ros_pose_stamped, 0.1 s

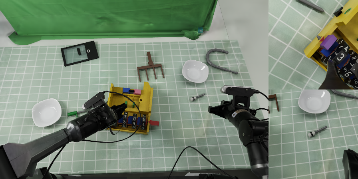R 261 -325 203, 64 -7 -77, -8 -100 3, 0. L 241 87 117, 32 1 -95, 57 -80 18, 33. Camera -1 -1 860, 44 0 -90, 0 -100 0
right_pose: {position: {x: 0.2613, y: -0.3251, z: 0.2031}, orientation: {x: 0.940, y: -0.033, z: 0.339, w: 0.026}}
right_gripper: {position: 0.0000}
left_pose: {position: {x: 0.2415, y: 0.0868, z: 0.1169}, orientation: {x: 0.936, y: 0.312, z: 0.156, w: 0.045}}
left_gripper: {position: 0.0328}

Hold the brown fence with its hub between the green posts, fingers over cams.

right_pose: {position: {x: 0.2612, y: -0.3252, z: 0.2031}, orientation: {x: 0.940, y: -0.033, z: 0.339, w: 0.026}}
left_pose: {position: {x: 0.2466, y: 0.1234, z: 0.1149}, orientation: {x: 0.904, y: 0.411, z: 0.112, w: 0.045}}
left_gripper: {position: 0.0340}
